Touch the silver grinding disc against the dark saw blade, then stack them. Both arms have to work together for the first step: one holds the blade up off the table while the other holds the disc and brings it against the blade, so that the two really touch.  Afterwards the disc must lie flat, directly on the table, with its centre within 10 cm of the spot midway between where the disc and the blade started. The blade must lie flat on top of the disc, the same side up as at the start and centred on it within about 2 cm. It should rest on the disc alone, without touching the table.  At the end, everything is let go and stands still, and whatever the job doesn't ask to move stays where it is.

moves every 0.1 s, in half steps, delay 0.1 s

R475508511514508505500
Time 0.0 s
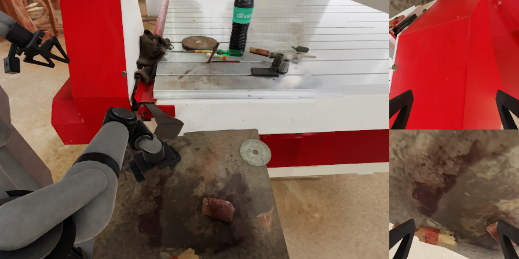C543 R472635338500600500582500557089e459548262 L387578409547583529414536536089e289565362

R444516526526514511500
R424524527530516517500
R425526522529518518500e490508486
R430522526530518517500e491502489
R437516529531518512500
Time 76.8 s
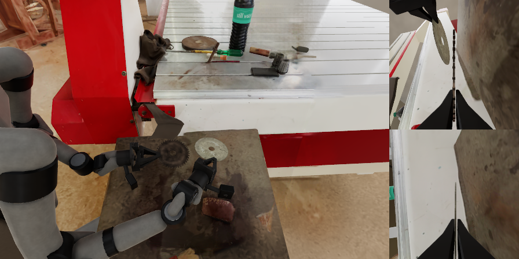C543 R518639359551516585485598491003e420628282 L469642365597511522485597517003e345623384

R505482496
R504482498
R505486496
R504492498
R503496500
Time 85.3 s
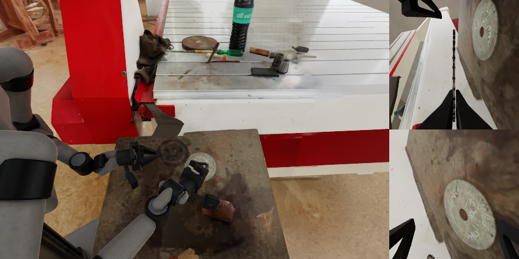C543 R507652352549547573467588466089e432608253 L469641366597510522486597517003e345623384

R489510492497498505500
R491508496497498505500
R495506497497500505500
R496508495497500505500
R496506495497500505500
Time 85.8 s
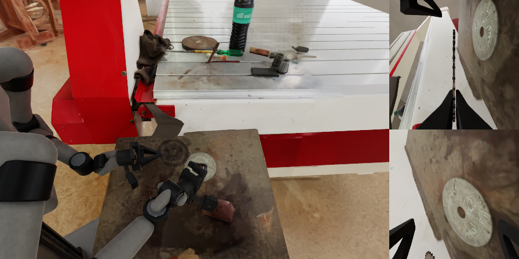C543 R506652351549547574467588466089e431608252 L469641366597510522486597517003e345623384

R497504498
R497504498
hold
hold
hold
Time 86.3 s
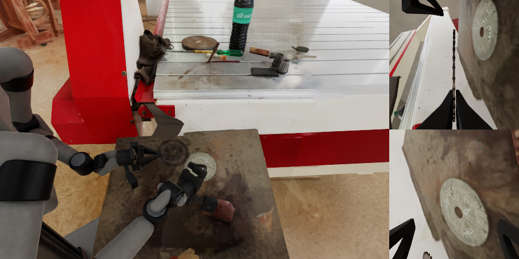C543 R506653350548548573466587465089e431608252 L469641366597510522486597517003e345623384

R505478493508508496500
R507456487515518489500
R520450480519522487500
R528456478521520488500
R549462469518520488500 L499516494499498504498
R558464470518516488500 L500534490499498509498
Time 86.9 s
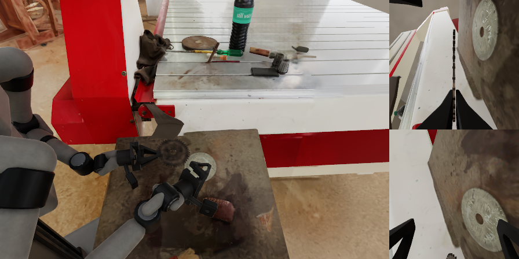C543 R510643346562536570470593480089e424611251 L469641366597511522485597517003e346624384

R547476475513512492500 L499536487499498509498
R554486472508510496500 L510520490498498506498
R563478474506504495500 L520516492499496504498
R571478470505506496500 L525514493499494504498
R540486485 L545508493498492503498
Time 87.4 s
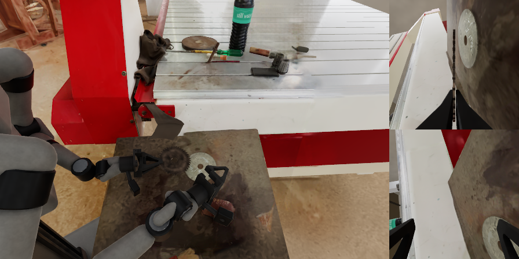C543 R523637339569526568474596490089e422617257 L471649362596517523479596516003e348625380

R514494498 L566498498498490503498
L550490502499492502498
R501504498 L552486500500492500498
R502504497e493510513 L555494502502490501498
R502504497e492512514 L550494502499492502498e557498486
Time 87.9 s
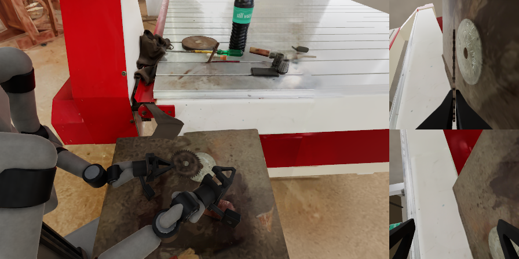C543 R526636338570525567474596491089e423618260 L482651360593522529474596513003e358628373

R505500496 L544484504500492500498e551494497
R503498500 L539492508500494503498
L533496494498496503498
L527496497
L517494500499498502498
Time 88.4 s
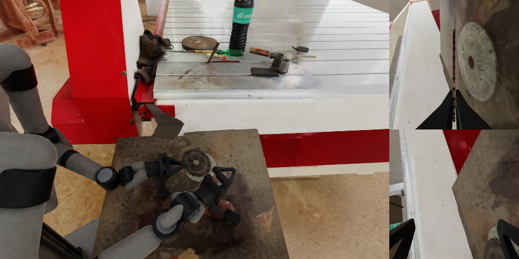C543 R527636338570525567474596492089e422619261 L491650361591523534472595511003e369627370

L515496503498498506498
L514498508497498508498
L515494506499498504498
L513496507499498504498
Re496506509 L511496505
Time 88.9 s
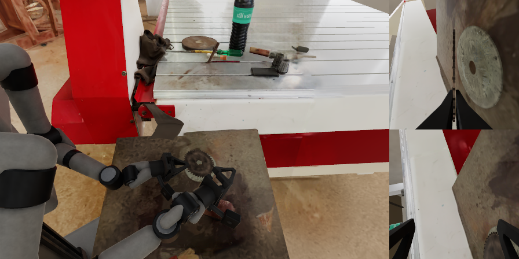C543 R527636338570525567474596492089e422619261 L494650361589528535467594508003e372627370

Re496506509 L511498505498498506498
L512502504497498510498e518492513
L510498503500500507498e515492513
L505498506
hold
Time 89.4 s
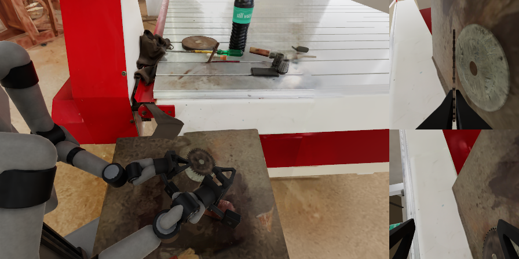C543 R527636338570525567474596492089e422620262 L496650363588533535462592507003e374626371

hold
hold
L500502500499500502529
L500502500499500502529
L500502500499500502521
hold
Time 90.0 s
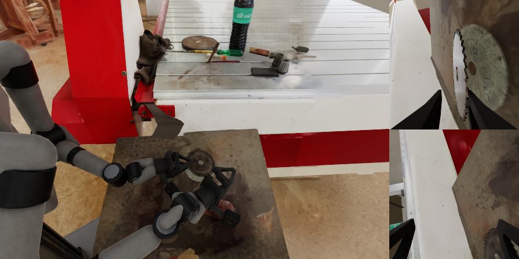C543 R527636338570525567474596492089e422620262 L496651363587534535462592507029e374626371

hold
hold
hold
L501500498500500500531
L501500498500500500531
L498500499500500500518
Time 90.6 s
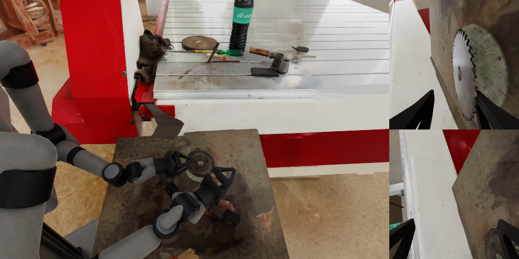C543 R527636338570525567474596491089e422620262 L496651363587534535461592506051e374626371

hold
hold
hold
hold
L497500500499498502525
L494502498498498503525
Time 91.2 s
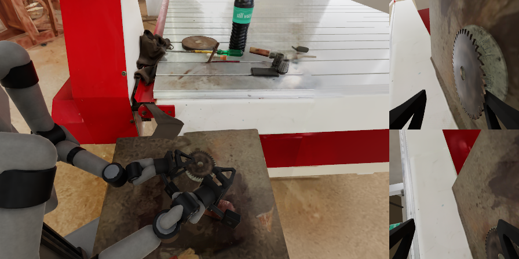C543 R527636338570525567474596491089e422620262 L496651363587535535461592506066e374626371

L482500494496498509518
L473498493495496514507
L469500492499498509500
L469502495
L474502496e489498519
